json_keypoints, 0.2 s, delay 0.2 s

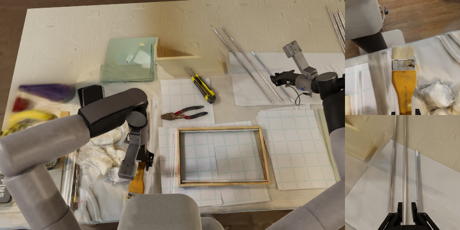R 618 -432 76, 62 29 -73, 43 -90 1, 16. L 293 95 66, -34 7 -94, 21 98 -1, 38. Camera 8 -13 1038, 44 -1 -90, -5 -100 -1
{"right": {"points": [543.9, -466.5, 163.6, 610.7, -415.4, 76.1, 626.1, -447.6, 76.3]}, "left": {"points": [333.5, 86.7, 178.6, 298.9, 123.2, 65.8, 286.6, 66.5, 66.2]}}

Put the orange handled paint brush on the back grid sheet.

{"right": {"points": [544.2, -466.4, 163.8, 610.8, -415.2, 76.3, 626.3, -447.4, 76.5]}, "left": {"points": [371.0, 77.6, 185.8, 331.1, 83.9, 72.4, 333.0, 64.0, 72.4]}}
